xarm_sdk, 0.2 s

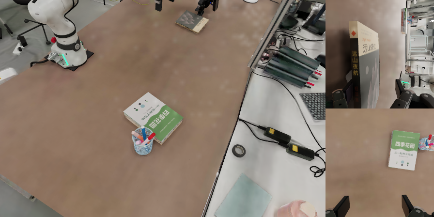R 561 -502 484, -2 -3 -100, -8 -100 3, 88. L 474 277 63, -12 -94 -33, -6 -32 94, 72. Camera 858 -1155 848, -21 54 -81, 89 45 7
right.set_servo_cartesian([561.3, -501.6, 483.7, 178.4, 1.1, -4.4])
right.set_gripper_position(850)
left.set_servo_cartesian([474.4, 277.2, 63.3, 109.1, -0.8, -7.7])
left.set_gripper_position(697)

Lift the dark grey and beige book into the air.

left.set_servo_cartesian([472.9, 277.7, 56.9, 111.0, -0.7, -7.3])
left.set_gripper_position(693)
